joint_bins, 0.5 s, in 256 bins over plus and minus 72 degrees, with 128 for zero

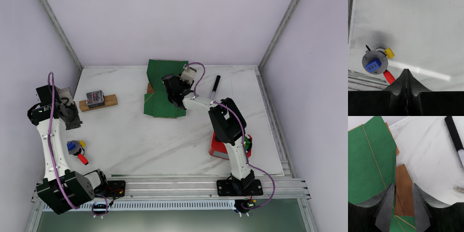R joints 38 123 90 -2 56 43, 505 -73 132, 87 -37 -33, -45 -87 -19, 30. L joints 24 65 67 -62 6 4, 229 391 211, 51 11 -85, 30 -95 5, 0. Camera -184 -6 960, 51 -1 -86, -1 -100 0

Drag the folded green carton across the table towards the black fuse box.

128 128 128 128 128 128 90 124 125 127 134 132 133 0
